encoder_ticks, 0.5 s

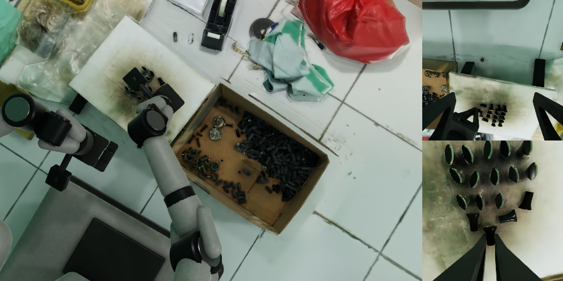R joints -33 -6 -57 -69 -10 64 -38, 473 106 139, 13 21 -97, 95 -32 6, 10. L joints -4 72 -7 -141 -23 -51 -91, 302 171 275, -2 -5 -100, 0 100 -5, 89. Camera 370 -105 1462, 6 4 -100, 49 -87 0
1671,1981,1403,1265,1935,2772,1619,10,2008,2869,1966,445,1787,1463,1008,89

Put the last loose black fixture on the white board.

1678,1979,1408,1276,1929,2752,1625,0,2008,2869,1966,445,1787,1463,1008,89
